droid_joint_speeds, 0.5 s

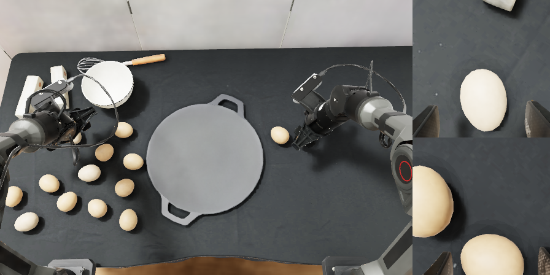R joints 6 110 -59 9 34 -45, 355 -247 39, 13 12 -98, 69 -73 0, 56. L joints -4 104 -48 43 25 -77, 354 347 65, 33 26 -91, 59 -81 -2, 59. Camera -2 -8 866, 38 2 -92, -1 -100 -2

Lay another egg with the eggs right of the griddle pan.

[-0.26, -0.19, -0.07, -0.10, 0.17, 0.71, 0.45, 0.02, 0.20, 0.05, 0.55, -0.16, -0.57, 0.41]
